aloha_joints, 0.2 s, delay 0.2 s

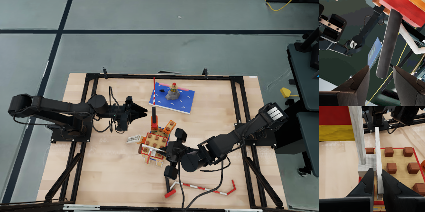R joints 30 101 85 -23 38 26, -145 15 257, 23 84 -49, 96 -27 0, 5. L joints 5 60 27 31 4 147, 15 89 272, 0 -100 -4, 84 3 -54, 27. Camera -307 13 1034, 42 1 -91, 2 -100 0
[0.089, 1.047, 0.468, 0.542, 0.065, 2.574, 0.33, 0.526, 1.762, 1.487, -0.401, 0.663, 0.459, 0.06]

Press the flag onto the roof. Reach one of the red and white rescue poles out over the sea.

[0.121, 1.017, 0.576, 0.346, 0.118, 2.264, 0.34, 0.525, 1.763, 1.462, -0.376, 0.662, 0.459, 0.00]
